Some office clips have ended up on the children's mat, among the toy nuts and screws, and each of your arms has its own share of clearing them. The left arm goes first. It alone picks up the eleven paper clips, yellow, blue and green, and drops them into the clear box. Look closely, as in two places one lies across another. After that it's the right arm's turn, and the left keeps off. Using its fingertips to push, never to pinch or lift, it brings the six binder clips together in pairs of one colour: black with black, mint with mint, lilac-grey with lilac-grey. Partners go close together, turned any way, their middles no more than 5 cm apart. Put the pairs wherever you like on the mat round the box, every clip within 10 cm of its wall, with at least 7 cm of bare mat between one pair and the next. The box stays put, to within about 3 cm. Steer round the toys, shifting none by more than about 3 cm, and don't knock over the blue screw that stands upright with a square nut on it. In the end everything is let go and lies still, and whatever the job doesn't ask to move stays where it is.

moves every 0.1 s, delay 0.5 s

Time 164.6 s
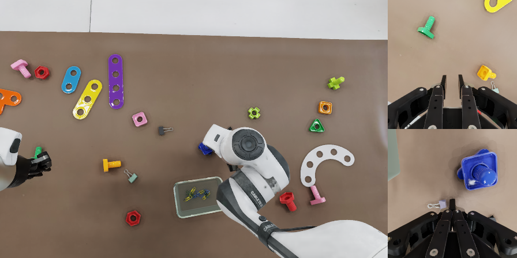C581 R532720261502600500475500597000e589592178 L401676248500600500585500552022e389582132

R508493470500503502500
R508493470500503502500
R508493470500503502500
R508493470500503503500
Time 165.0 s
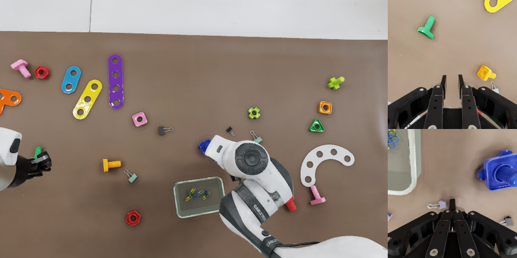C581 R533720253502600500475500597000e590589173 L401676248500600500585500552022e389582132

R508493471500502502500
R508493471
R508493472
R508493472500502502500
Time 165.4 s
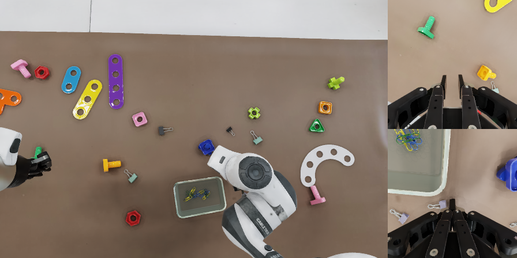C581 R535720245502600500476501597000e590586167 L401676248500600500585500552022e389582132

R507493476501502503500
R506493479501502503500
R502495489
R499498496
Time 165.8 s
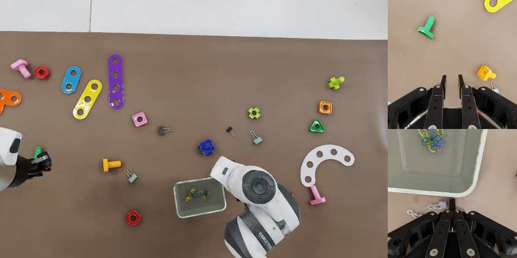C581 R537720238502600499476501597000e590584161 L401676248500600500585500552022e389582132

R497498500
R497499500
R497499500
R497499500
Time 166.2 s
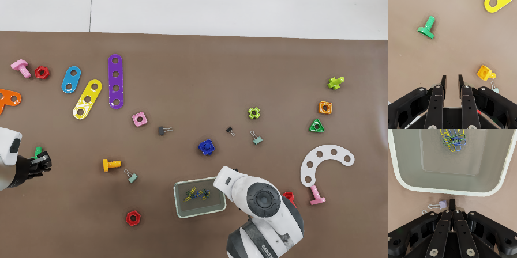C581 R538720232502600500477501597000e591583156 L401676248500600500585500552022e389582132

R497499499
R497499499
R498499499
hold
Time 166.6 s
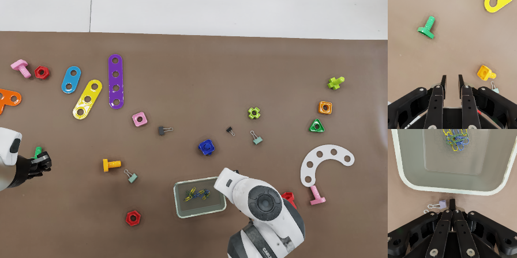C581 R538720233501600500477500597000e591582155 L401676248500600500585500552022e389582132

hold
hold
hold
hold
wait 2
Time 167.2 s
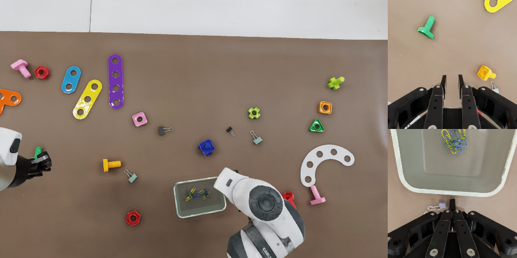C581 R538720232500600500478500598000e591582155 L401676248500600500585500552022e389582132

R502482500
R504464501
R516452520500508499500
R528444538500516498500
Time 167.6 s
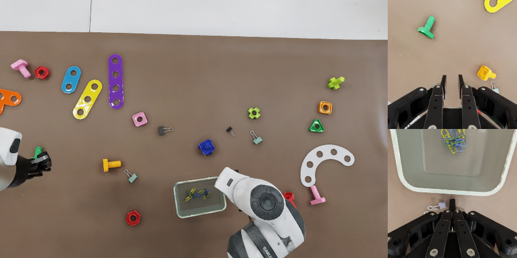C581 R538720232499600500478500598000e591582154 L401676248500600500585500552022e389582132

R539446559499527498500
R544453572498537499500
R546463579497544499500
R547471583497548499500
R547485587496549498500
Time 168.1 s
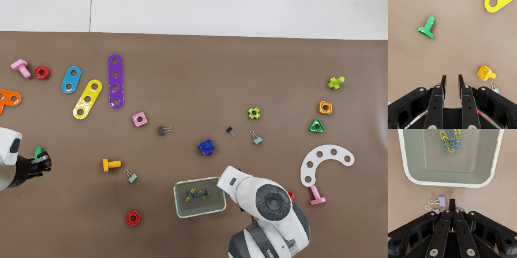C581 R540710236499600501482499598000e592581151 L401676248500600500585500552022e389582132

R547497590496549498500
R539530577496544498500
R531559562495539498500
R516575539495527497500
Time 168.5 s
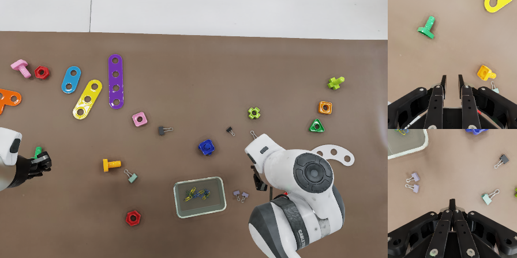C581 R554695256498600503522498598000e595582152 L401676248500600500585500552022e389582132

R504578525497518497500
R495562515499509496500
R492545510500505496500
R494527507500503495500
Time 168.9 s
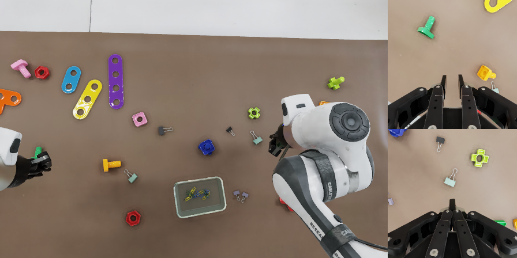C581 R567696276497600502563500578000e598586167 L401676248500600500585500552022e389582132

R498516507500502495500
R503510508500502495500
R505508509501502495500
R506508509501502495500
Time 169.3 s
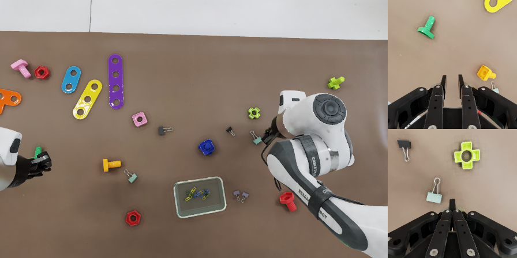C581 R566716280496600499573504569000e599591179 L401676248500600500585500552022e389582132

R506508509501502495500
R506508508500501495500
R505508508500501495500
R504505504500501496500
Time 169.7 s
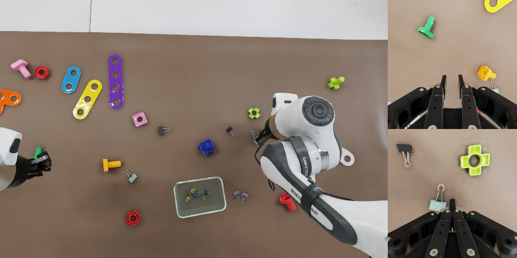C581 R564718280496600499573504568000e598593181 L401676248500600500585500552022e389582132

R503502499
R499500495
R497498492
R492498488
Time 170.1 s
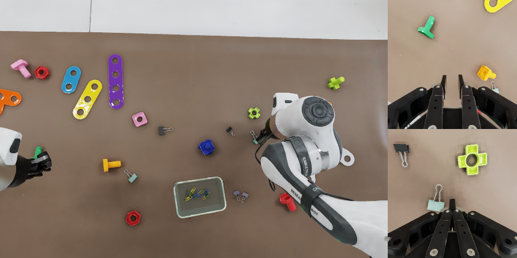C581 R565718280498600500573501568000e598593182 L401676248500600500585500552022e389582132

R489498483
R487498479
R486497476
R486496475
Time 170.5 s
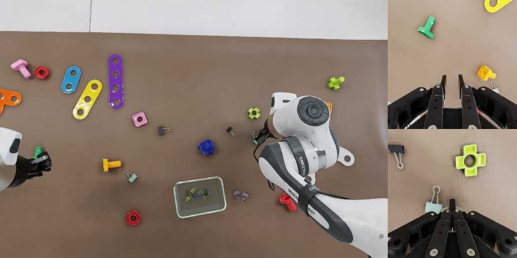C581 R565719281499600500574500567000e597594182 L401676248500600500585500552022e389582132

R486494474
R487493473501502500500
R487493472501504500500
R488494472501507500500
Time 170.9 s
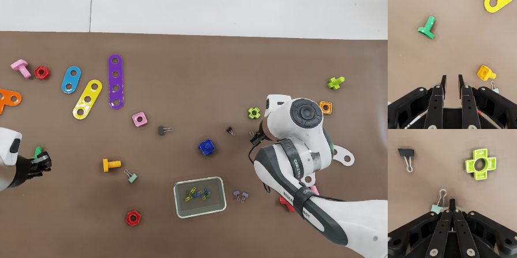C581 R560720278500600499574501567000e596593182 L401676248500600500585500552022e389582132

R487494472501509500500
R487494472501511500500
R486494472501511500500
R486494473500511500500
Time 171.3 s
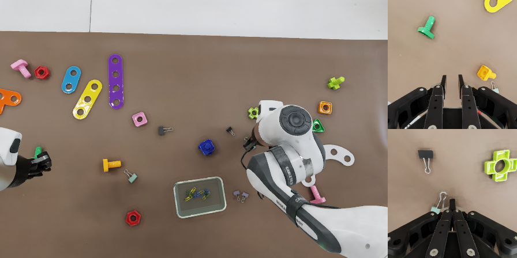C581 R555720273500600499575501566000e594592180 L401676248500600500585500552022e389582132

R485494474500511500500
R485494475500512500500
R484494476501512500500
R482496478501512501500
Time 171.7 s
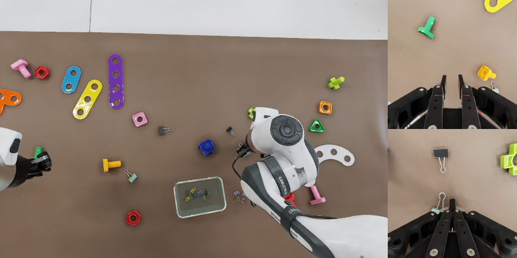C581 R550720268500600499581500559000e593591178 L401676248500600500585500552022e389582132

R481498480501512501500
R479499480500513501500
R477499480500514500500
R475498481500514500500
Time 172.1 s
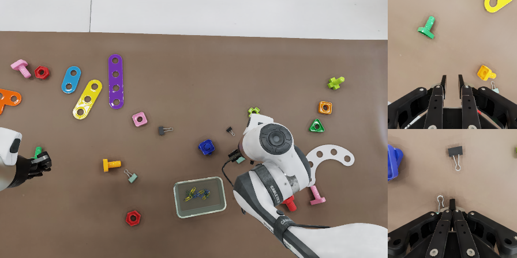C581 R544720264501600499587500549000e591590176 L401676248500600500585500552022e389582132

R474498481500514500500
R474498483500514500500
R475498485500514500500
R474498488500514500500
